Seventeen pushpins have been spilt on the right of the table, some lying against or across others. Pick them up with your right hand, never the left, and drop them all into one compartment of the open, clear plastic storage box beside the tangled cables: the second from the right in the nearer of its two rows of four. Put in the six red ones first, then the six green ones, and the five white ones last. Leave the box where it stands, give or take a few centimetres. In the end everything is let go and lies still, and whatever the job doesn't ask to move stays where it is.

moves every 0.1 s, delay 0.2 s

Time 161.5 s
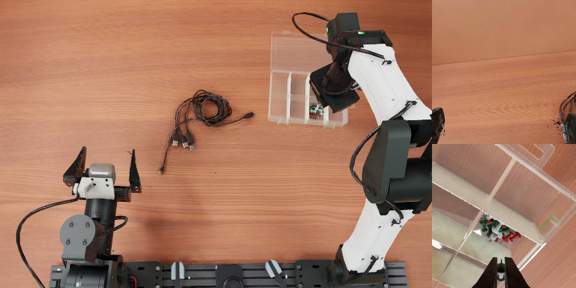C573 R561704341500600500542500409007 L442678301500508600599516498093

R501525489493498499505
R501524490493498499500
R501523490494498499500
R501523490494498499500
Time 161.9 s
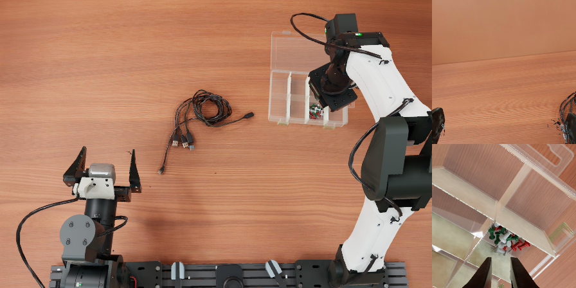C573 R561705342500600501542501409015 L442678301500508600599516498093

R501519491494498499500
R503490501497492499500
R505462510499486500500
R514458508503481500500
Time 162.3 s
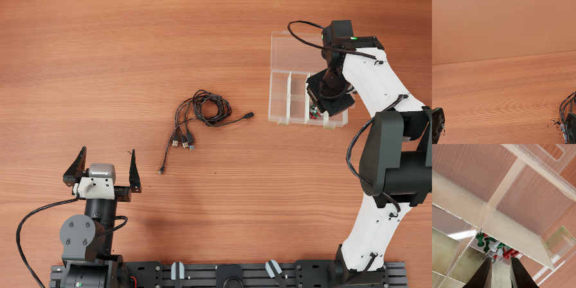C573 R561710339500600495544496410015 L442678301500508600599516498093

R524469503507479501500
R530478485504480500535
R532474480504483500535
R527471483505485500516
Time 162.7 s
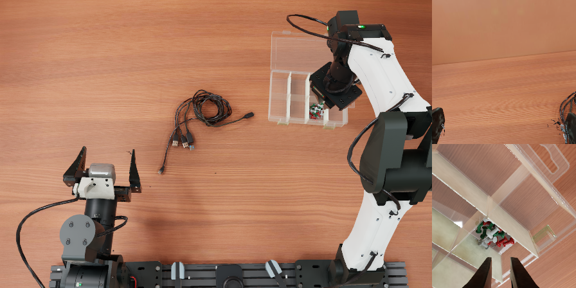C573 R564704338500600491562493422034 L442678301500508600599516498093

R522473486505488500500
R516479491504492500500
R514482491503495500500
R513484490503498500500
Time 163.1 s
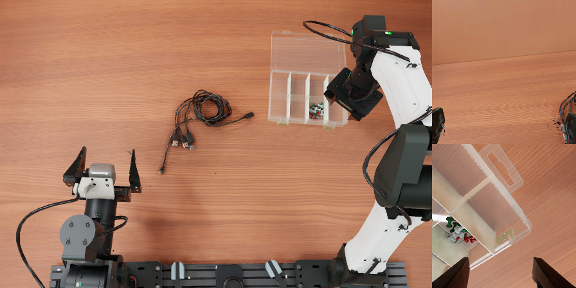C573 R570700334500600494571495429050 L442678301500508600599516498093

R513483489503500500500
R513483491503501499500
R512483492503501499500
R511484491503501500500
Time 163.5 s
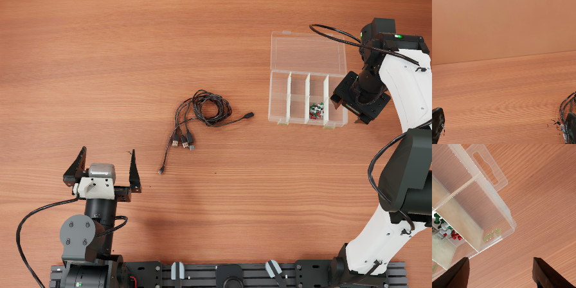C573 R573699332500600494573495432050 L442678301500508600599516498093

R512484491503501500500
R511484492504501500500
R508485495504501500500
R505486496503501500500
